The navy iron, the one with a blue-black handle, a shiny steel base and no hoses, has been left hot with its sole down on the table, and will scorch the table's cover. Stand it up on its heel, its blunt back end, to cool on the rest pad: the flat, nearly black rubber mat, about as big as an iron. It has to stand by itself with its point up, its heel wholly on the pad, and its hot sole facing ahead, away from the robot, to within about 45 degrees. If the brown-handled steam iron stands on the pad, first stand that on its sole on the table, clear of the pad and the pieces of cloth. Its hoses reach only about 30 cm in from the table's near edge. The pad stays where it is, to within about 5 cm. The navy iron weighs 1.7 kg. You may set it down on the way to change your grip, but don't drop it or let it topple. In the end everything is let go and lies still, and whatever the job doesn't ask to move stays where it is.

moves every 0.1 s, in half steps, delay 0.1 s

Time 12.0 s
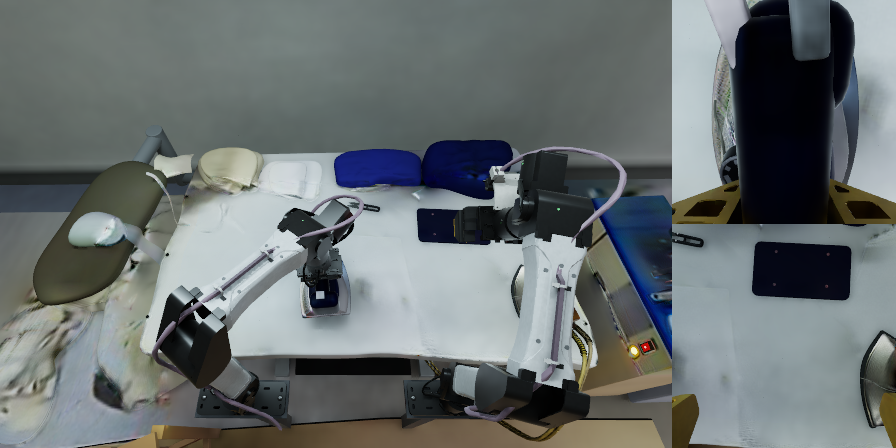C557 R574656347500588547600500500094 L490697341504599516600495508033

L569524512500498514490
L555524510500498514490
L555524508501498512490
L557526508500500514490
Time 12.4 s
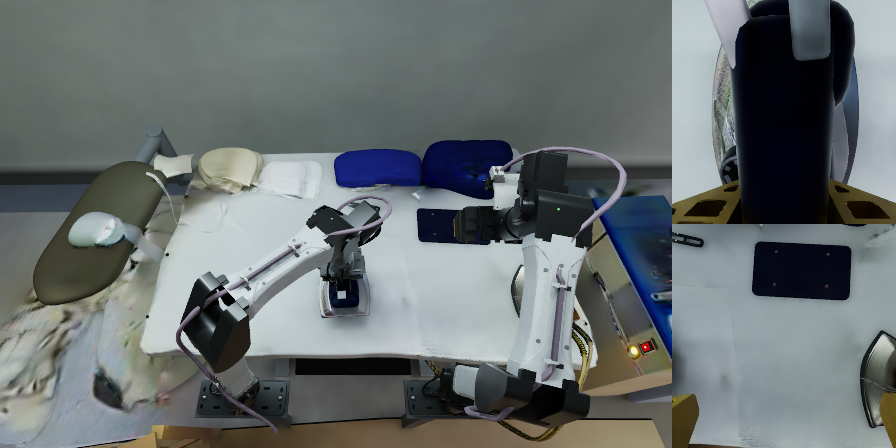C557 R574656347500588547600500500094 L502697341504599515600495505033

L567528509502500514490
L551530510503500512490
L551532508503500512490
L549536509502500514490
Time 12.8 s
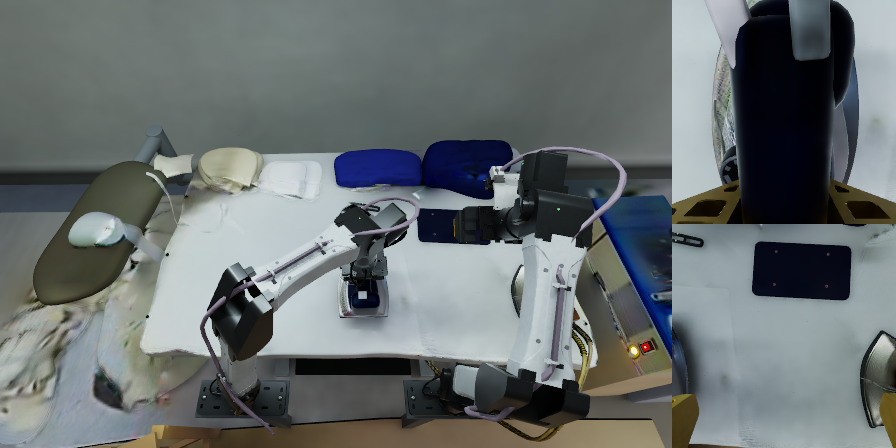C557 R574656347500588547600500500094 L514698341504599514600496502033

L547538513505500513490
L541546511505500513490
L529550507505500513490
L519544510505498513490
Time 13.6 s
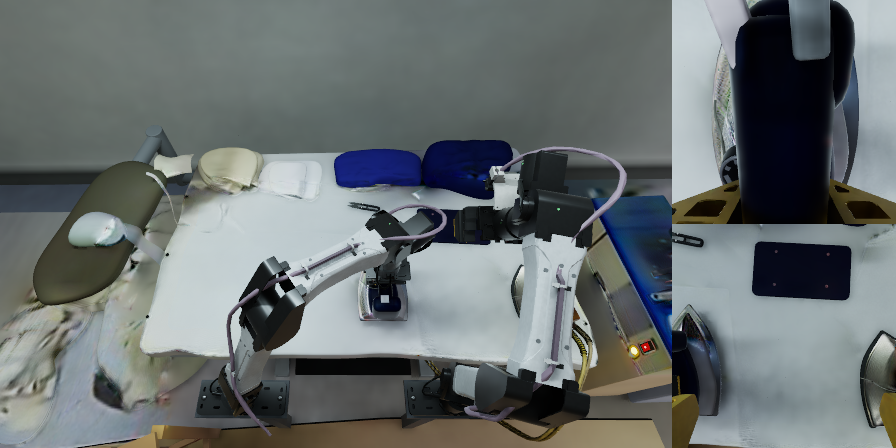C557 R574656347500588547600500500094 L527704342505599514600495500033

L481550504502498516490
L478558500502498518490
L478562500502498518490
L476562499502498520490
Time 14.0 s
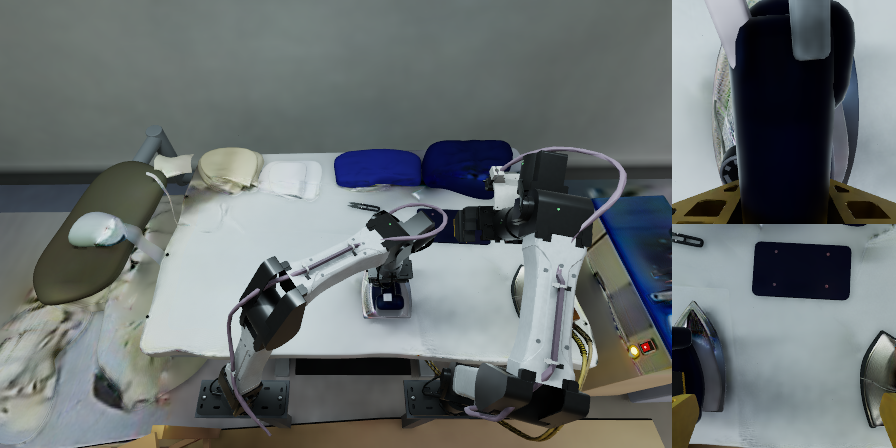C557 R574656347500588547600500500094 L528705343507599515600493500033

L472562497500498522490
L470562497500498520490
L470558497500498520490
L470554497500498520490
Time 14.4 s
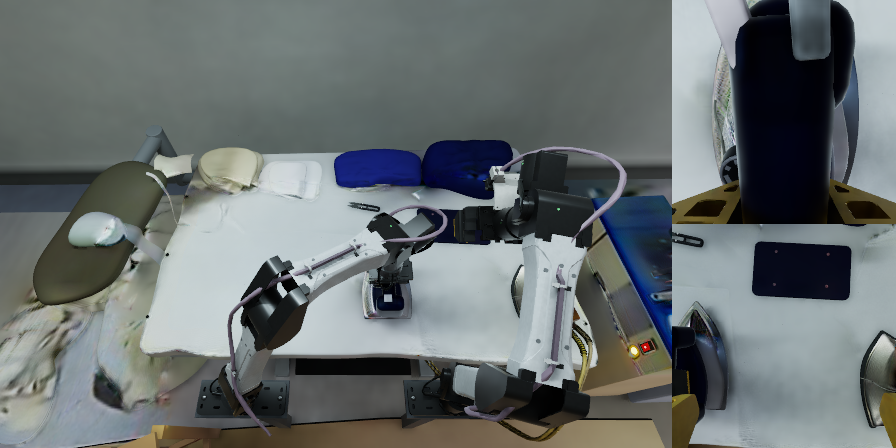C557 R574656347500588547600500500094 L529707343507599515600493500033

L472548497502498520490
L472548497502498520490
L472548497502498520490
L474542497500496518490
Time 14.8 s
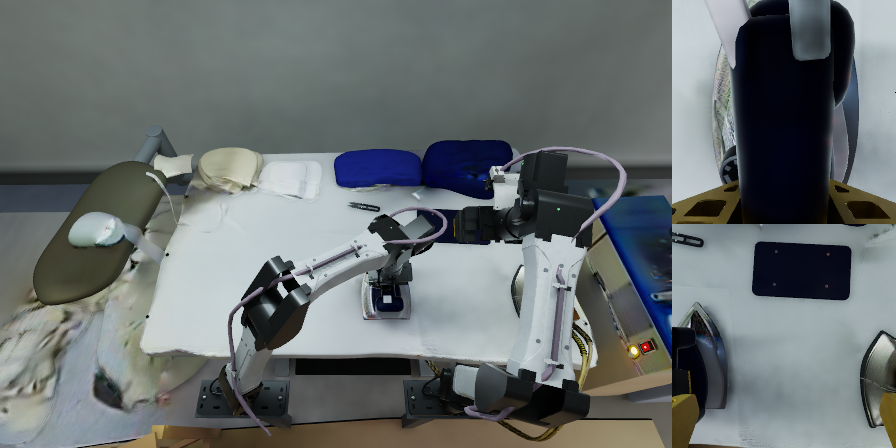C557 R574656347500588547600500500094 L528708343505599515600495499033

L478534498500498514490
L480534498498498514490
L480532498499500512490
L484526496497500512490
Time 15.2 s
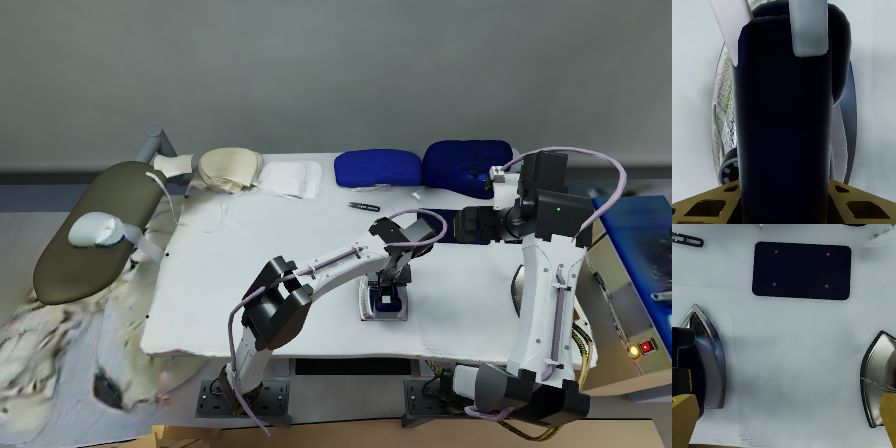C557 R574656347500588547600500500094 L527710343503598517600497501033

L489520495497500508490
L494516497497502506490
L494516497497502506490
L494516495497502506514
L494514495497502506506
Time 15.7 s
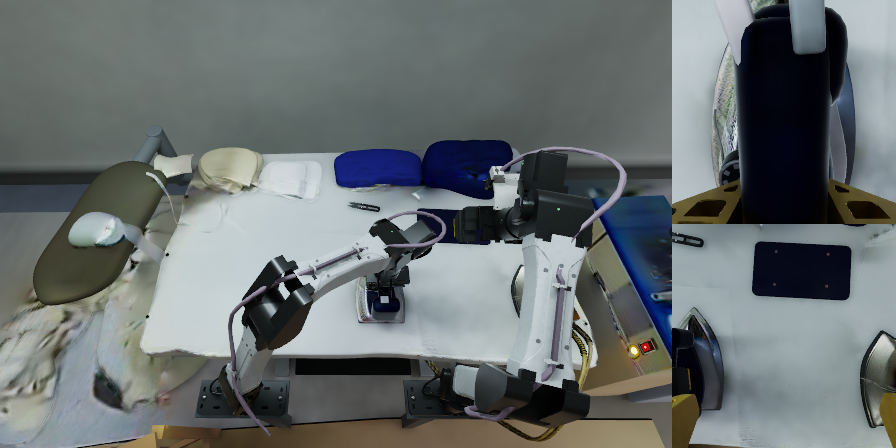C557 R574656347500588547600500500094 L526711343501598517600499502033

L494514497497502506505
L499516492492502501500
L503516490492502499500
L503514490492500499500
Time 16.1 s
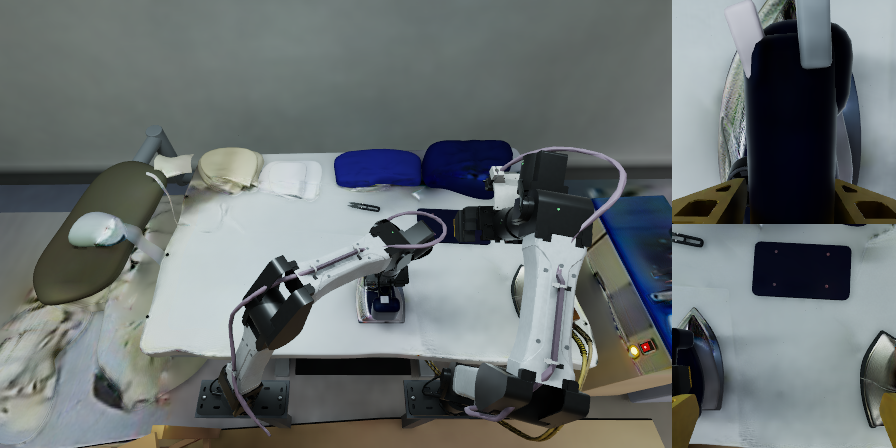C557 R574656347500588547600500500094 L525711344498598520600501501039

L501510490492500499500
L501506490492500497519
L503502494496500498519
L500480496498500500522
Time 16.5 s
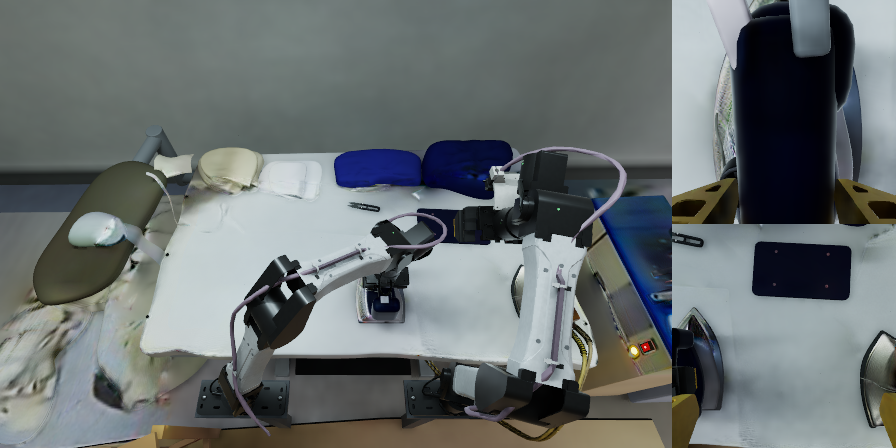C557 R574656347500588547600500500094 L526712343499598517600501500053

L498456500500500500513
L497428506502500496507
L500404516509500491500
L496402516509500491500
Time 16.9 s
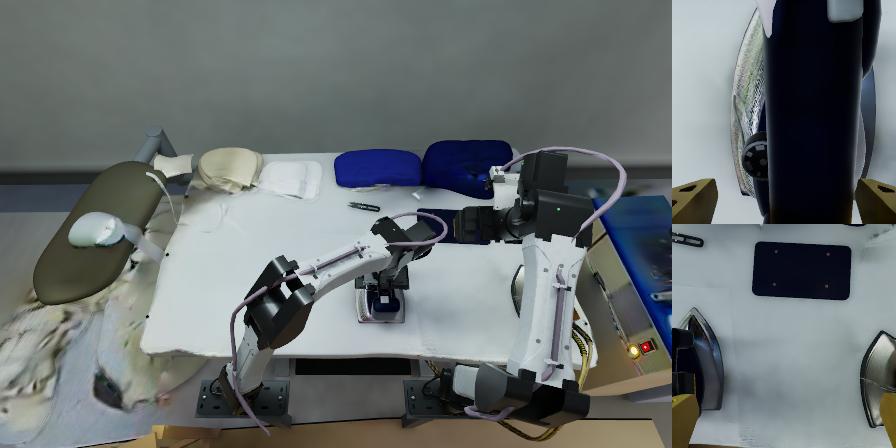C557 R574656347500588547600500500094 L523709341495599513600505500070

L476404517513500487500
L455406521518498486500
L435406521519498488500
R492506501498500500500 L420418515517498492500
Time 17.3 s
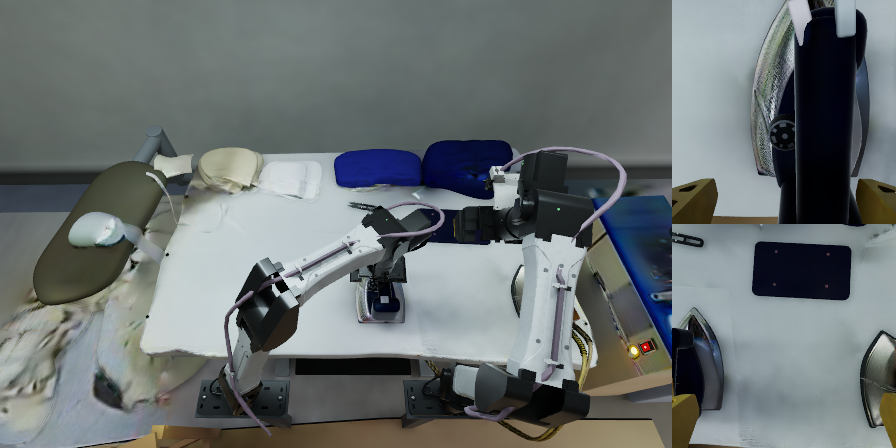C557 R574656347500588547600500500094 L519698341497599515600503500070

R486512502496500500500 L414434515516500498500
R479518504494502499500 L408442514516500500500
R485520504494504501500 L430452512514502500500
R475530507490506499495 L430450510516502500500
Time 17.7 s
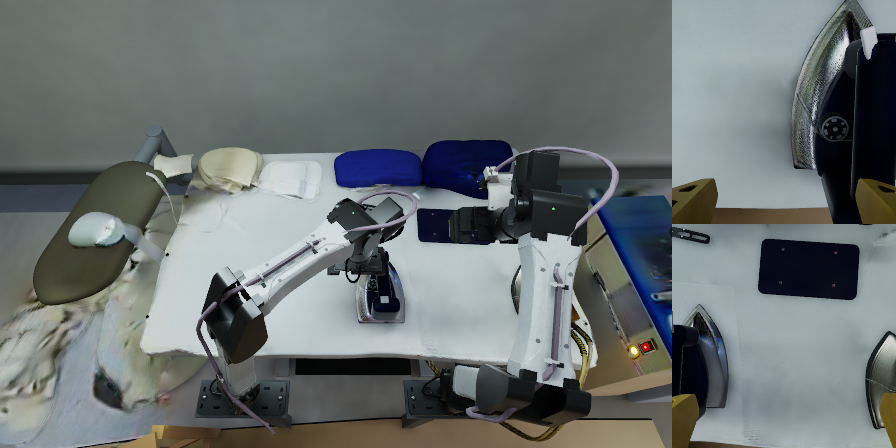C557 R572657347498589546600501502094 L507691342499598519600501501070

R460544512486506498495 L424450510516502500500
R450554513482506500500 L410444512516500498500
R467544510486510498500 L428448512516500498500
R465546510486512498495 L428450510516502500500
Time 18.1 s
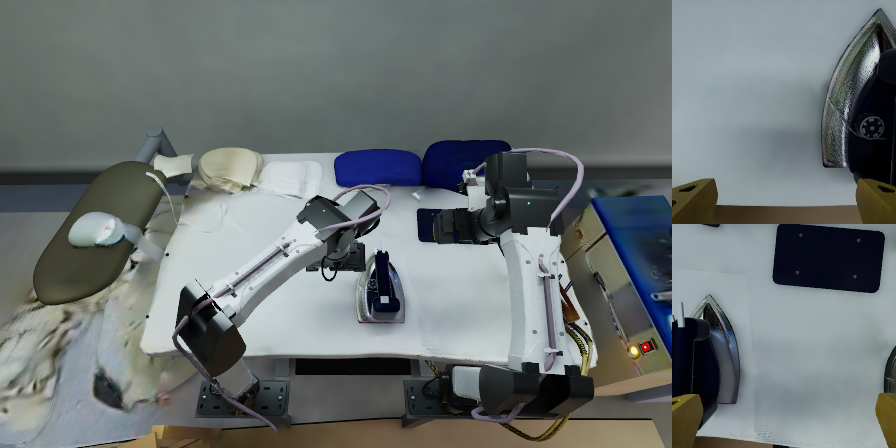C557 R564663349497592540600502504090 L496685343499597523600500501070

R457550511486510496495 L425454508514502502500
R446560512482510498500 L411452508516500502500
R463548510484512498500 L429454506516502500500
R463546510484512496495 L429454504516502502500
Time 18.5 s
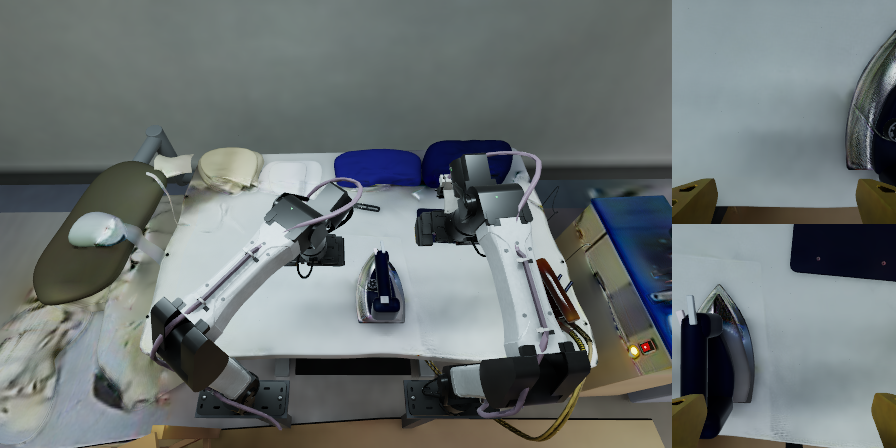C557 R555671351497595532600502503085 L485680344500596527600500501070

R456548513486512496495 L423456504514502502500
R444558514482510496500 L411454504514502502500
R461550510486510496500 L431458503512504501500
R459550510486510496495 L438458499512506501500
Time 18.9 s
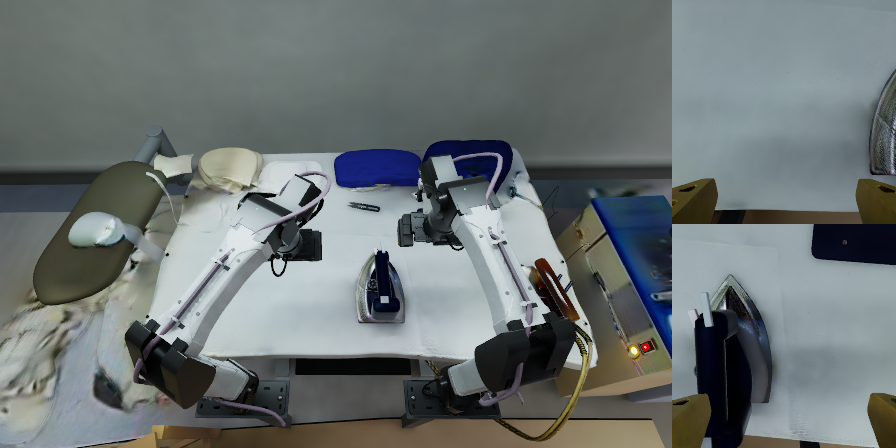C557 R547678353498597524600502502081 L473675346499595532600500502070

R455550511486510496495 L436460499512506499500
R440558514482508496500 L426454500514504500500
R458544514486508496500 L444460496512504499500
R460534516492508497495 L464468496510506499500
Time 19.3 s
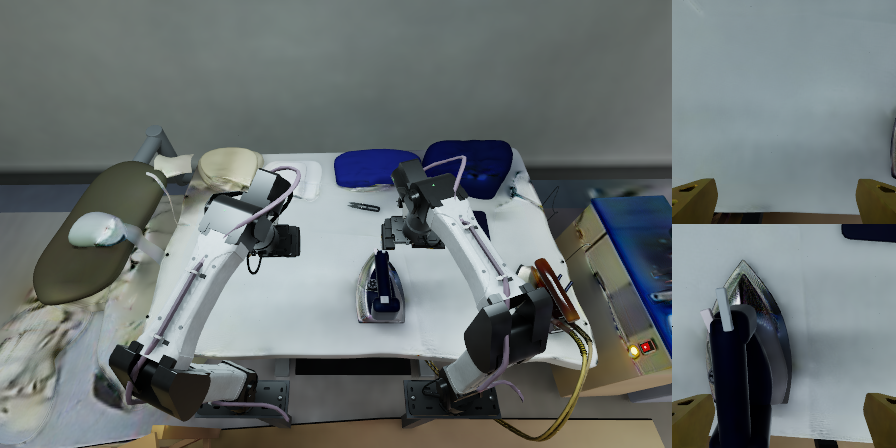C557 R539687354500599513600500501077 L462670346499593536600501502070

R462524518496508500500 L476472499508506499500
R458522520496506500500 L478472500508504497500
R462520518496506500500 L480470498510502497500
R468514517498506502500 L484468498512502497500
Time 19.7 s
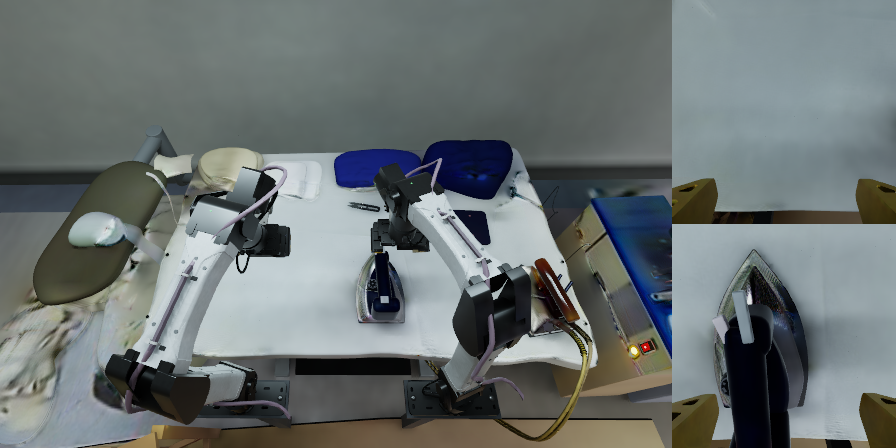C557 R533693355501600507600499499073 L458670346499594535600501500070

R472508515 L486468498512500497500
R474506513500504502500 L490470499510500497500
R475504511 L494472499510500497500
R475506511500504502500 L496472500510500497500
